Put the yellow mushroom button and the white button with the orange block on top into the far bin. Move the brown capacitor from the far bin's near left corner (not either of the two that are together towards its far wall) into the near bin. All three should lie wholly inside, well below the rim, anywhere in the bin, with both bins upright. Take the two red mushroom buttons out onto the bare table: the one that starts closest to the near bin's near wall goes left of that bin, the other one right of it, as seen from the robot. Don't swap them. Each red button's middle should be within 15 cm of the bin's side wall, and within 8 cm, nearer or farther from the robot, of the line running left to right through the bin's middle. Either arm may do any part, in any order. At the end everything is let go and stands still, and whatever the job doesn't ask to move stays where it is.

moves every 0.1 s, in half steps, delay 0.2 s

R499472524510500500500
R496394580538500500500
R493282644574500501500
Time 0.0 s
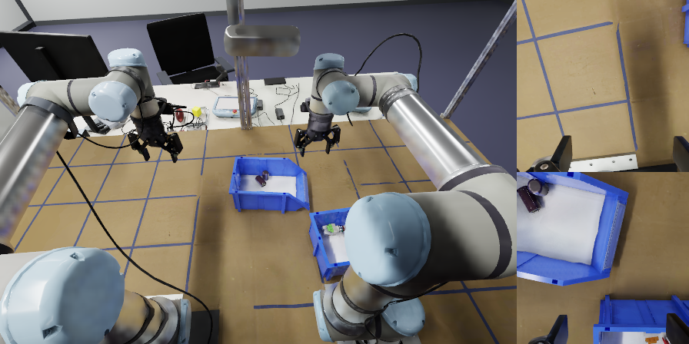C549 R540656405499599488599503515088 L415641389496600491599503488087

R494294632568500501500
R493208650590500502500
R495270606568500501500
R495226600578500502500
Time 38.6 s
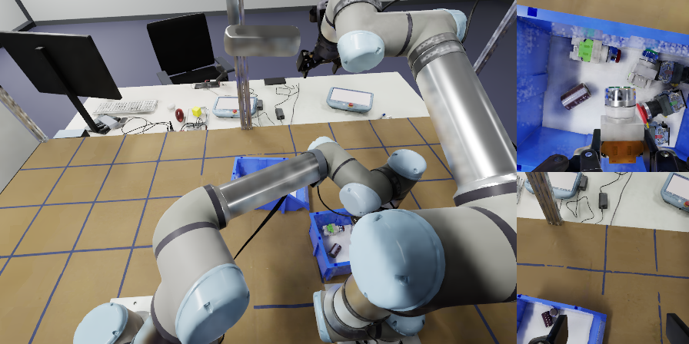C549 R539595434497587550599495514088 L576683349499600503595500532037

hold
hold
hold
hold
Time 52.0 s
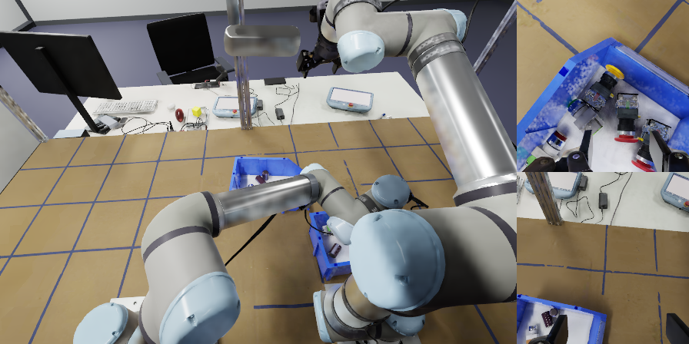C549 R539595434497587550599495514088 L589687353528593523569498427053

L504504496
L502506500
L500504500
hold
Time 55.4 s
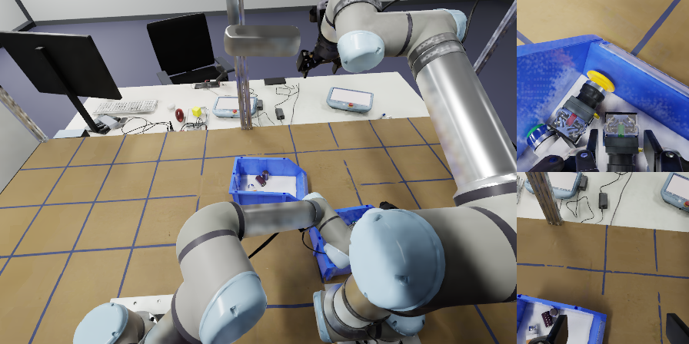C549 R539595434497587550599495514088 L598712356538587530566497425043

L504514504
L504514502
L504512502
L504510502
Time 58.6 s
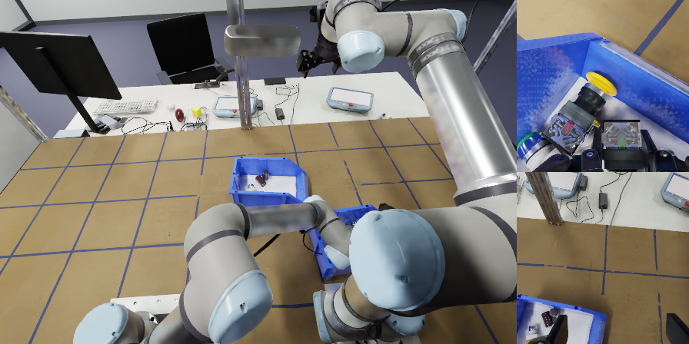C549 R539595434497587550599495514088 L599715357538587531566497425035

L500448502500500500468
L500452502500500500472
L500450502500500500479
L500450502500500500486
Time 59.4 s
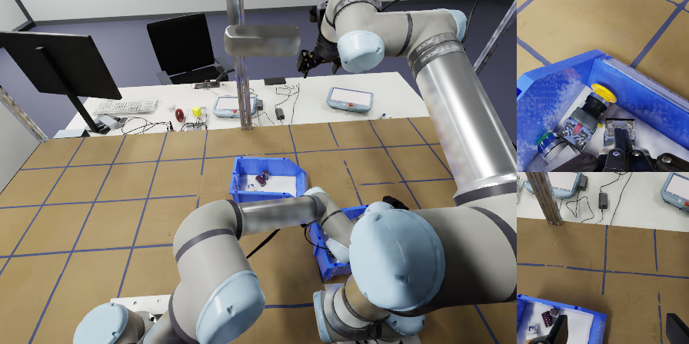C549 R539595434497587550599495514088 L599706357538587531566498425000

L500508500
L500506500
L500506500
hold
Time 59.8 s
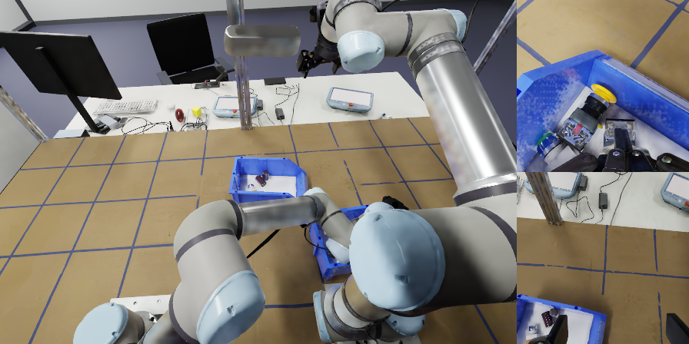C549 R539595434497587550599495514088 L599706358538587531566498425000

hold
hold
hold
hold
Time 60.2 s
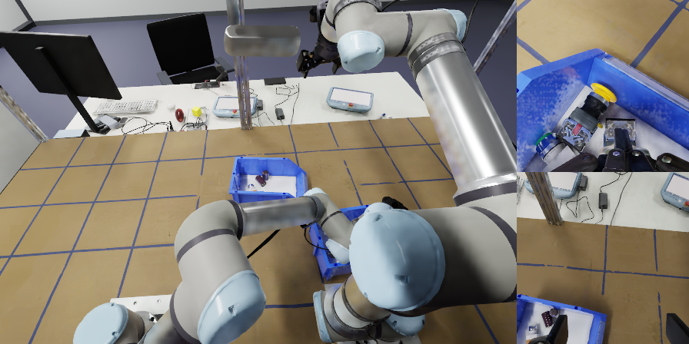C549 R539595434497587550599495514088 L599707358538587531566498425000

hold
L500498500500500500540
L500498500500500500540
L500498500500500500540
L500498500500500500540
L500498500500500500531
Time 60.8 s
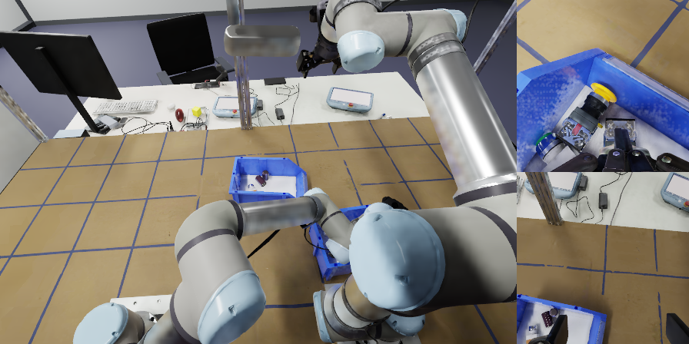C549 R539595434497587550599495514088 L599707358538587531566498425006

L500498500500500500515
hold
hold
hold
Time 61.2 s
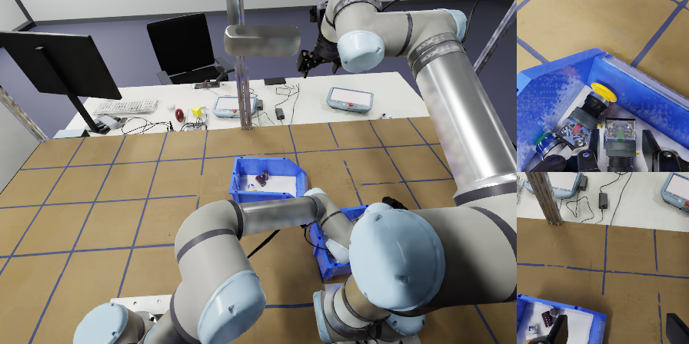C549 R539595434497587550599495514088 L599707357538587531566498425041

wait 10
L500512498
L500520496
L500528494500502500500
L498536492
L496540492500504502500
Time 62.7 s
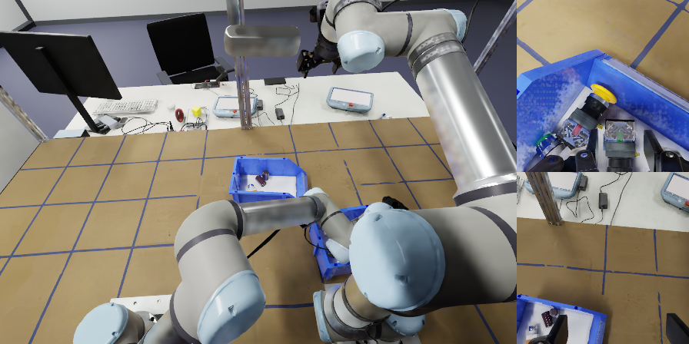C549 R539595434497587550599495514088 L599707358539587531566497425043

L498538492
L498536492
L498534492
L498532492500502502500
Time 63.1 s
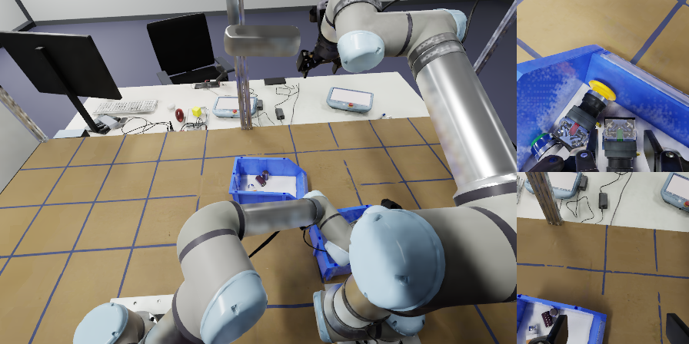C549 R539595434497587550599495514088 L599710357539587531566498425043

L498530494
L500528496
L500526498
L502524498
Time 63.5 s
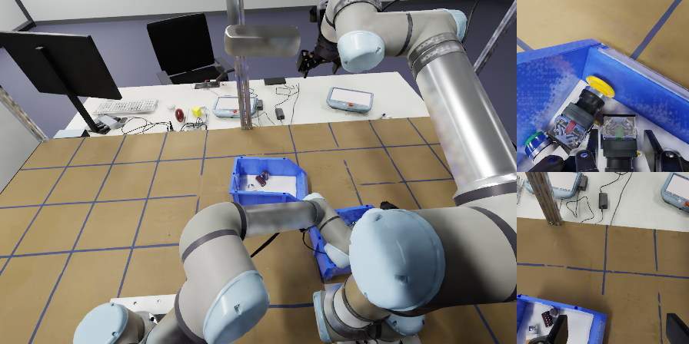C549 R539595434497587550599495514088 L599713357539587531565498424043

L502522500
L502520500
L504516500
L504516500
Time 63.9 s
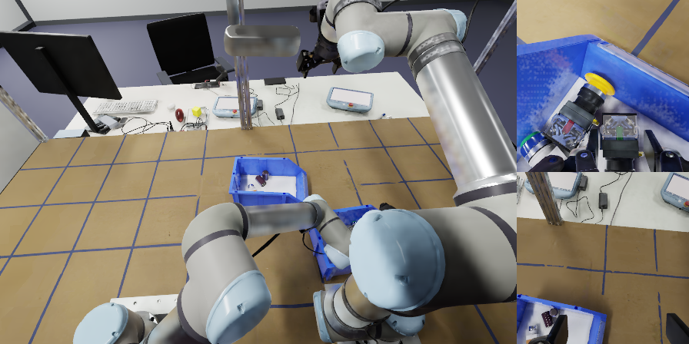C549 R539595434497587550599495514088 L599715357539587531565498424043

L504514500
L504514500
L502514502
L502514502
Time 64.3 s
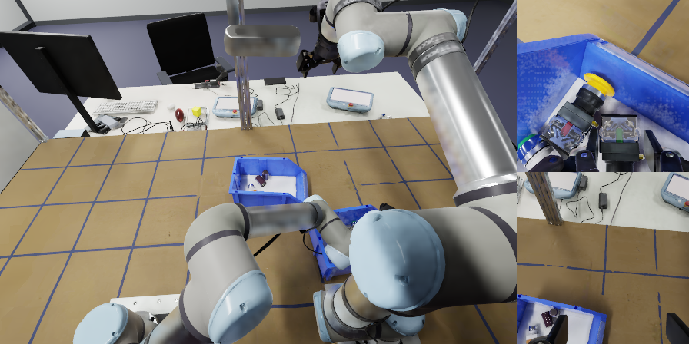C549 R539595434497587550599495514088 L600716357539587531565498424043

L502514502
L502514502
L502516502
L502516502
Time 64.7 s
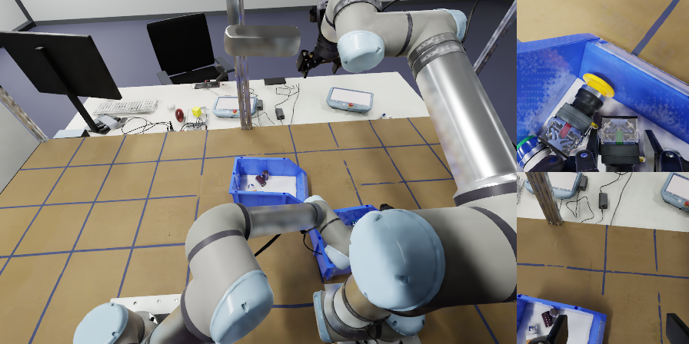C549 R539595434497587550599495514088 L600717357539587531565498424043

L502514502
L502512500
L502510500
L500510500
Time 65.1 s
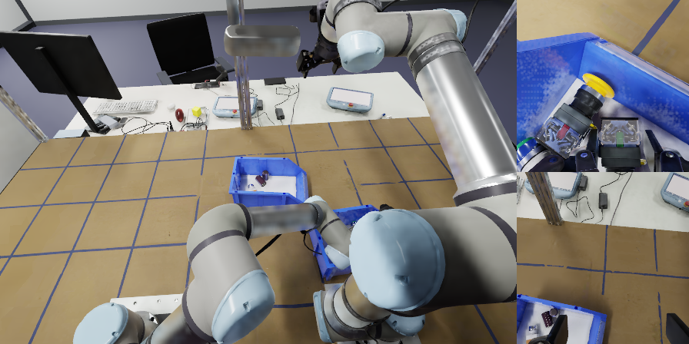C549 R539595434497587550599495514088 L600718357539587531565498424043

L500510500
L500508500
L498508500
L500504500
hold
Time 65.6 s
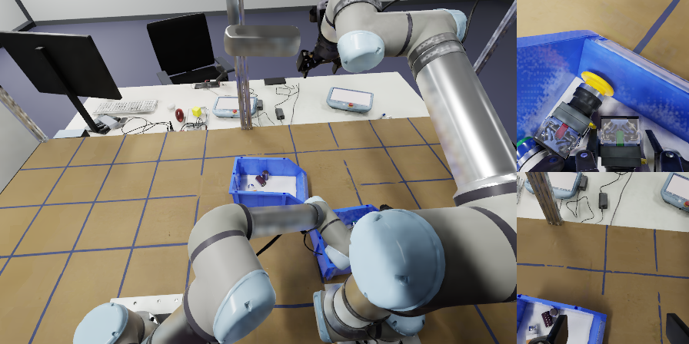C549 R539595434497587550599495514088 L600719357538587531565498424043

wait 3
L500494500
L500492500
L500492500502502500460
L500492500502502500460
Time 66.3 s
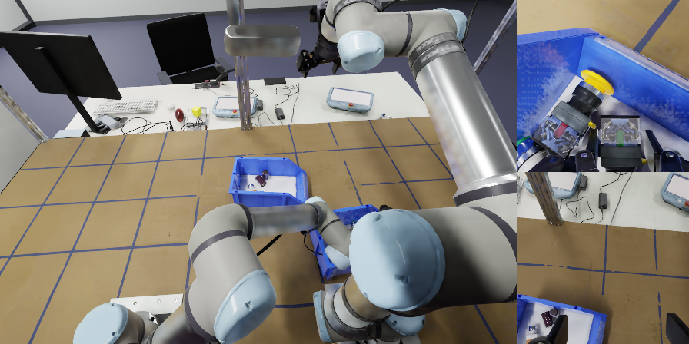C549 R539595434497587550599495514088 L600719357538587531565498424043

L500492500502502500460
L500492500
L498490500500500500460
L498488500500500500460
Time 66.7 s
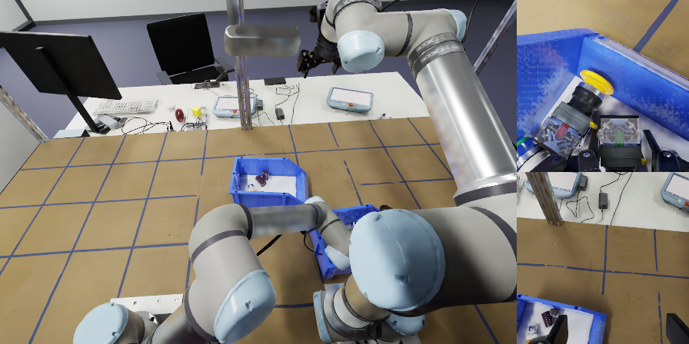C549 R539595434497587550599495514088 L600719358538587531564499423040

L496478500500500500460
L496470500
L496462500
L496462500
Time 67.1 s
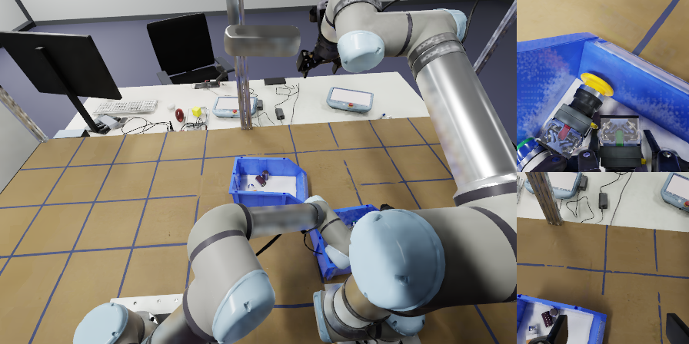C549 R539595434497587550599495514088 L600717358539587531564499423040

L498458498
L498454498
L500452496
L500450496
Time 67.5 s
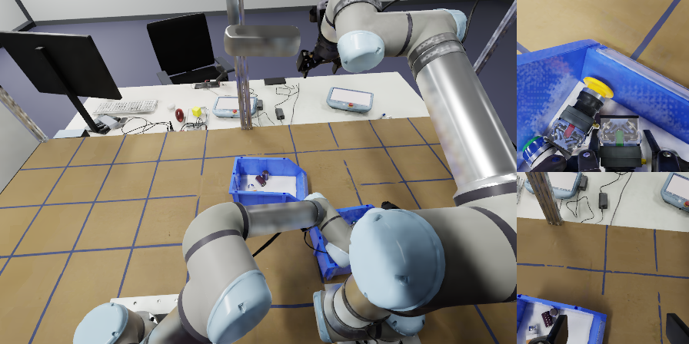C549 R539595434497587550599495514088 L600713357538587531564499423040

L500450494
L502450494
L502456494
L502456494498498502490
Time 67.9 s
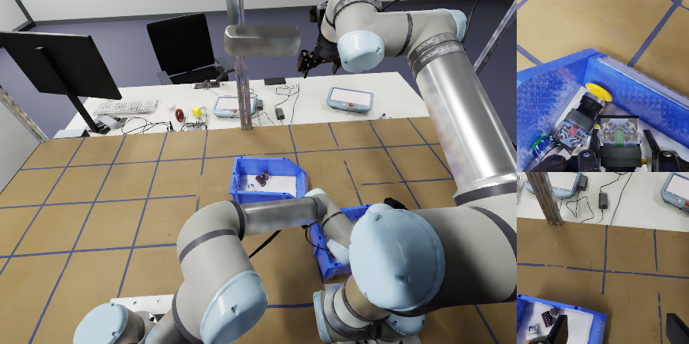C549 R539595434497587550599495514088 L600707357538587531564499423040

L502456494
L500456494
L500466496
L500476496
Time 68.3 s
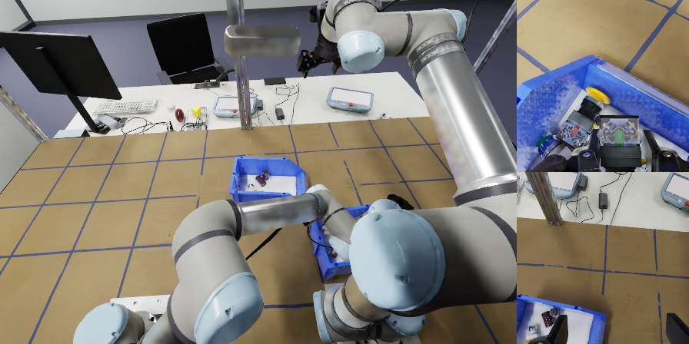C549 R539595434497587550599495514088 L600702357538587530564499423040

L500486498
L500492498
L500496498
hold
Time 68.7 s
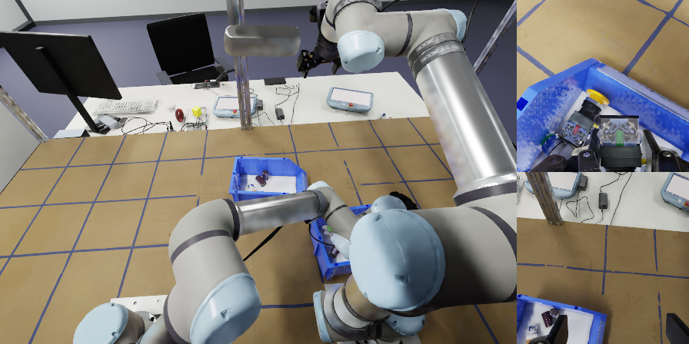C549 R539595434497587550599495514088 L600699356537588530565499424040

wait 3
L510502500500504500490
L532504499500508498490
L566504497500518496490
L602512493500528496490
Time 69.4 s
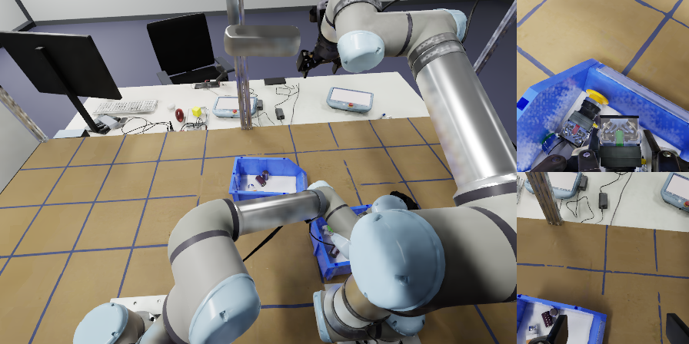C549 R539595434497587550599495514088 L600698356538588530564499424040

L635516486502536494490
L659518479502544492490
L670522470504548492490
L668524464504550490490
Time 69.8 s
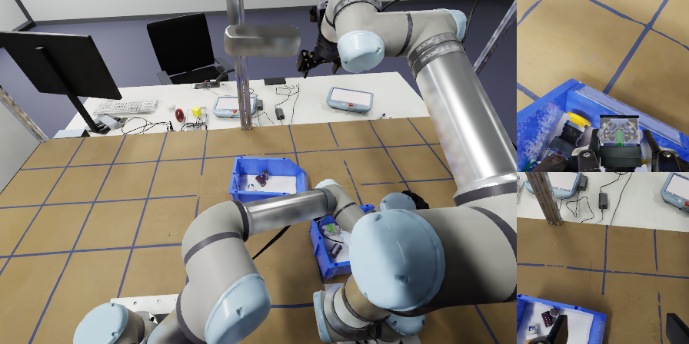C549 R539595434497587550599495514088 L611698356542587527557498418040

L656526457506550490490
L636526454506546490490
L610524457504540492490
L580522466504532494490
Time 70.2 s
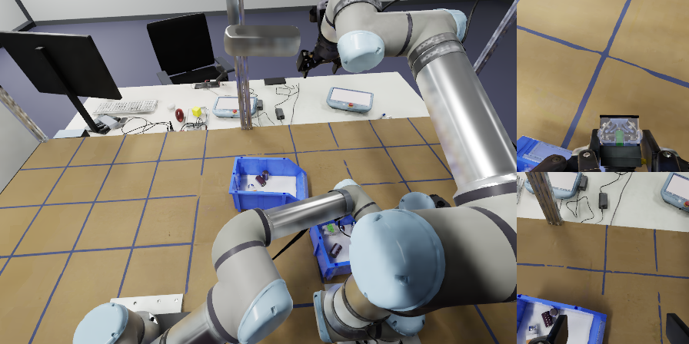C549 R539595434497587550599495514088 L632699352551584519539498408040

L549518476502520496490
L527514485502512498490
L514512491500506500490
L506510494
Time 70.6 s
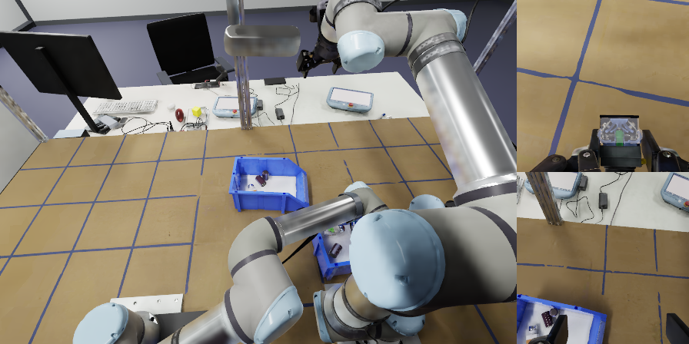C549 R539595434497587550599495514088 L643701348555582514526499403040

L502508498
L500508498
L500508500
L500506500
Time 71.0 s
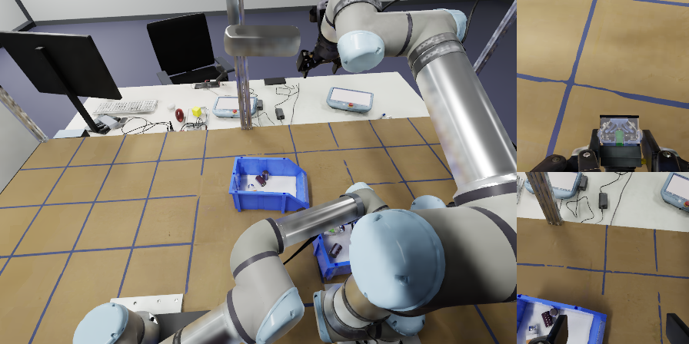C549 R539595434497587550599495514088 L644701347556582513524499403040

L500504500
hold
hold
hold
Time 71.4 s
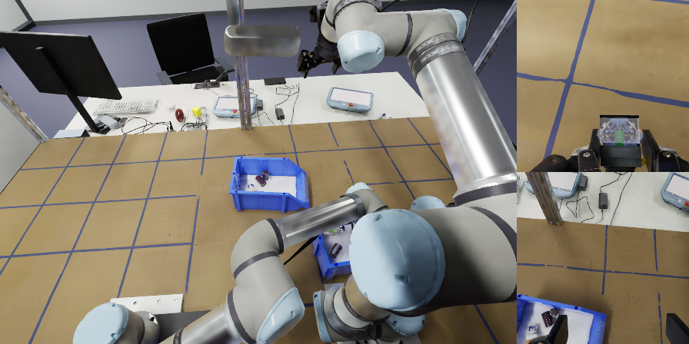C549 R539595434497587550599495514088 L644702347555582512523499403040

hold
L498510500
L496522500500500502490
L496534500
L494542500500500504490
L494550500500500506490
L494552500500500506490
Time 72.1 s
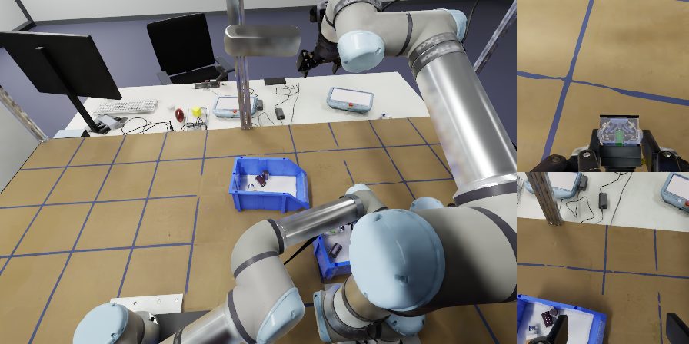C549 R539595434497587550599495514088 L644704347555582512523499403040

L494552500500500506490
L494546500500500506490
L496542500
L496540500
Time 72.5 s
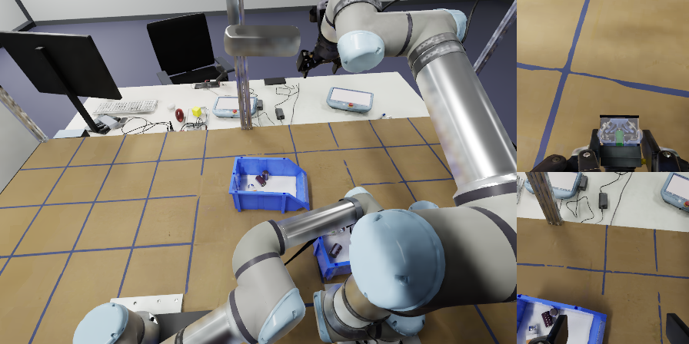C549 R539595434497587550599495514088 L643710347553584512524499403040

L496538498500500504490
L498536498
L496536498
L498534498500500504490
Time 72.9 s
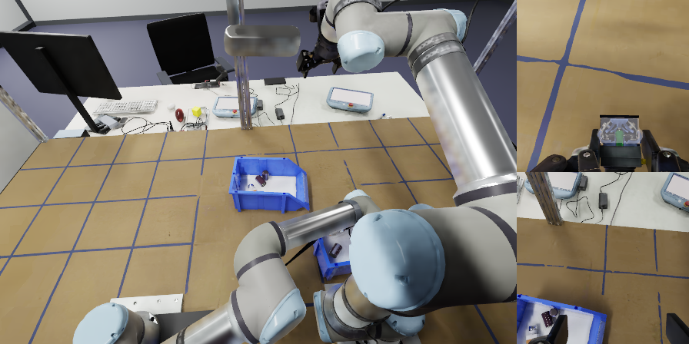C549 R539595434497587550599495514088 L642715347552585512524499403040

L498530498
L498528498
L498522500
L498520500
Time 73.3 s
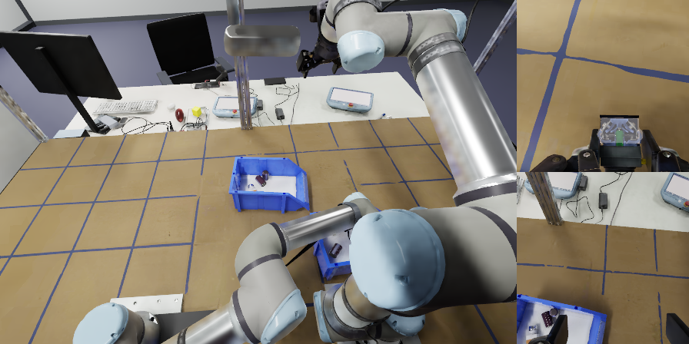C549 R539595434497587550599495514088 L642719347551585512524499403040

L498516500
L498516500500500502490
L498516500
L498516500
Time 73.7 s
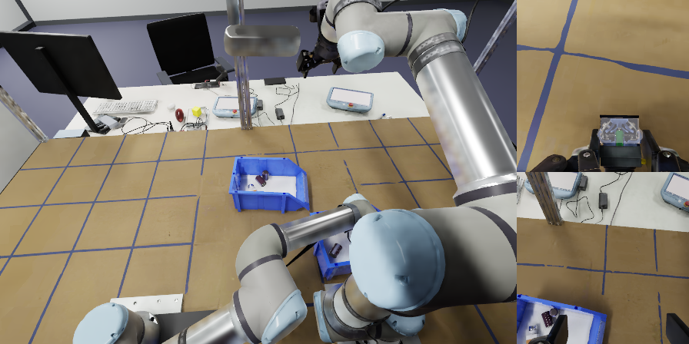C549 R539595434497587550599495514088 L642721347550586512524499403039

L500514500
L500512500
L500510500
L500510500500500502490
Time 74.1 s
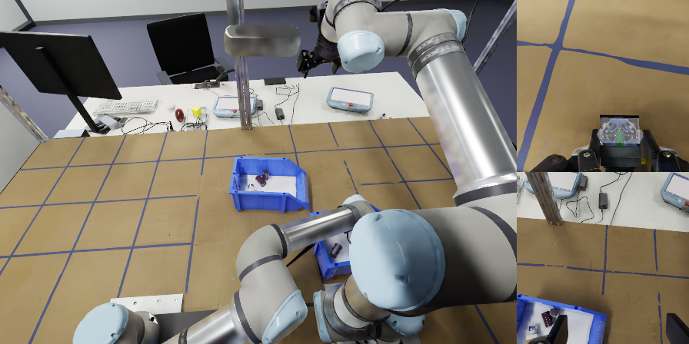C549 R539595434497587550599495514088 L642723347550586512524499403039

L500508500
L500508500
L500508500
L500508500
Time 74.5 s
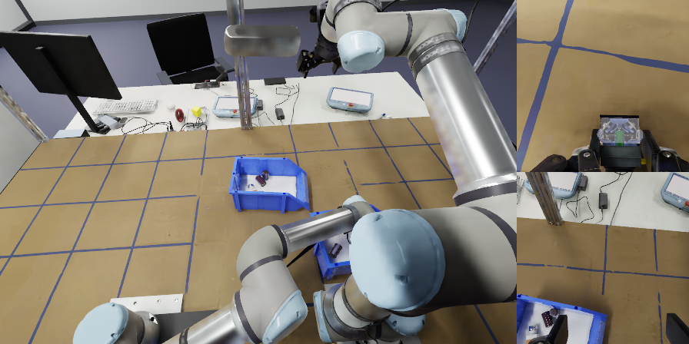C549 R539595434497587550599495514088 L642724347549586511524499403039

L500508498
L500508498
L500508498
L500508500500500502490
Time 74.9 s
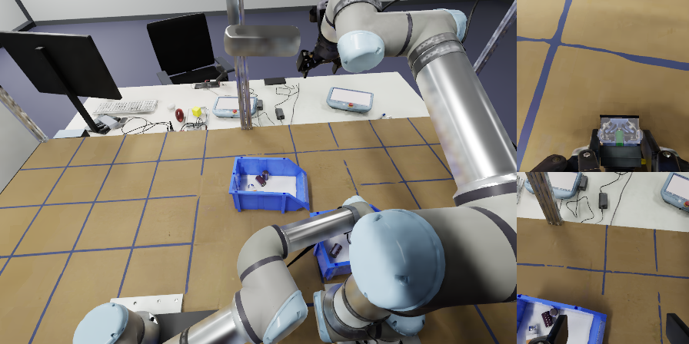C549 R539595434497587550599495514088 L642725347549586511524499403039

L500508500
L500506500
hold
hold
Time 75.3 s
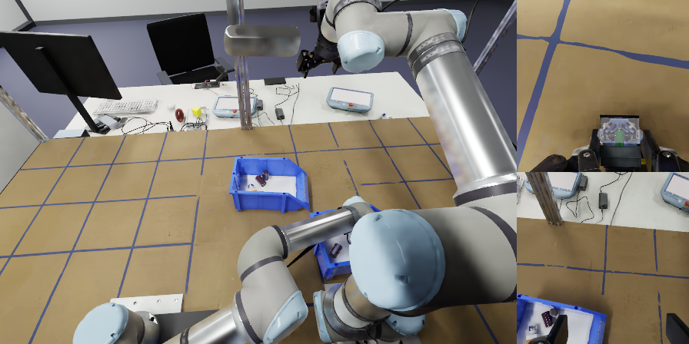C549 R539595434497587550599495514088 L642726347549587511524499403039

hold
hold
L500500498500502500514
L500500500500500500513
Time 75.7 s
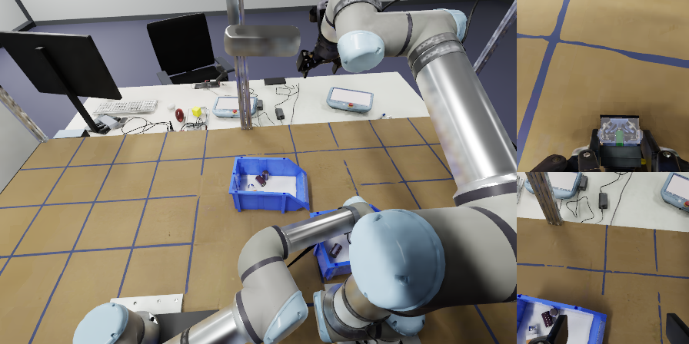C549 R539595434497587550599495514088 L642726347548587511524499403039

L500496500500500500513
L500494500500500498513
L500482500500500498512
L502470500
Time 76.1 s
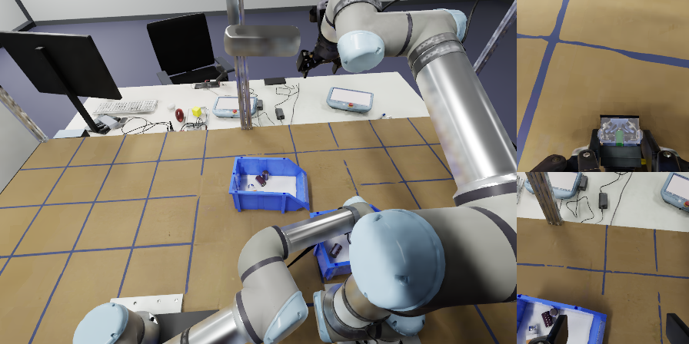C549 R539595434497587550599495514088 L642726347548587511524500403046

L504456500500500496500
L504446500
L504444500500500494500
L504442500500500494500
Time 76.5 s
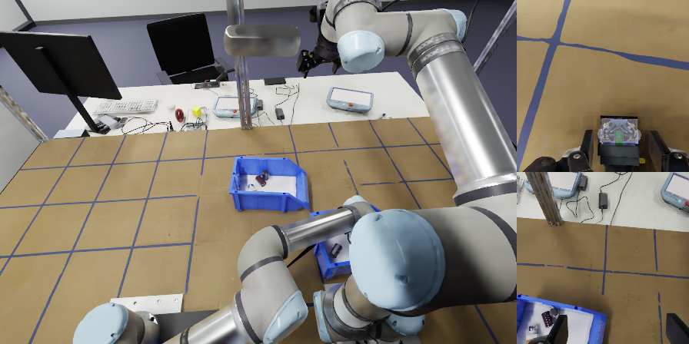C549 R539595434497587550599495514088 L642724346549587511524500403052

L504446500
L504446502500500494500
L504446502500500494500
L504444502500500494500
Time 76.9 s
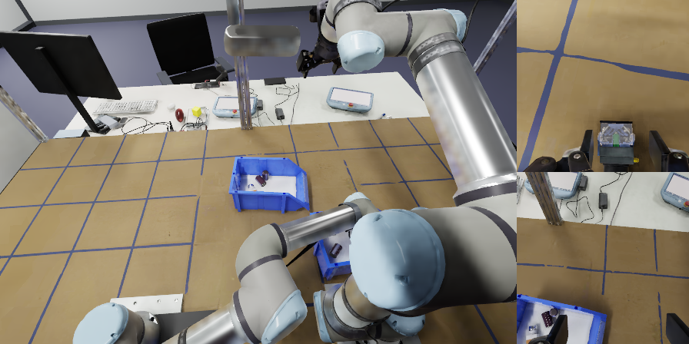C549 R539595434497587550599495514088 L642719346550586511523499403052

L504444504500500494500
L506444504502500494500
L506446504502500494500
L504458502
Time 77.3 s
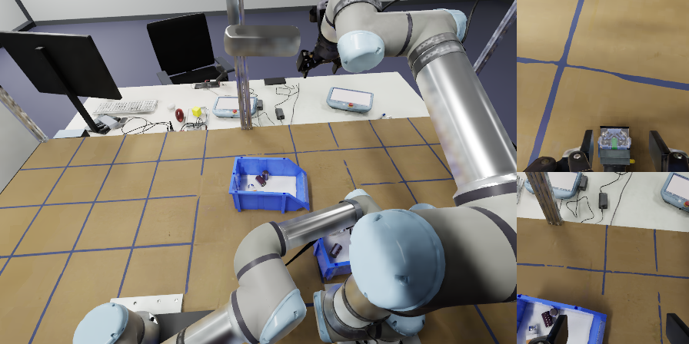C549 R539595434497587550599495514088 L643713346552585511523499403052

L502468502
L502476502
L502484502
L500488502
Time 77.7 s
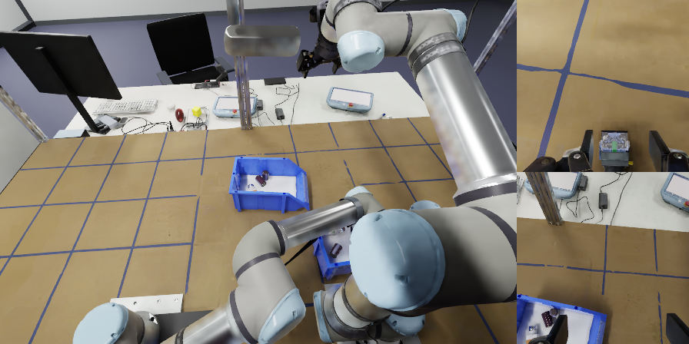C549 R539595434497587550599495514088 L643709346553584512523499403052

L500490502
L500490502
L500494502
hold
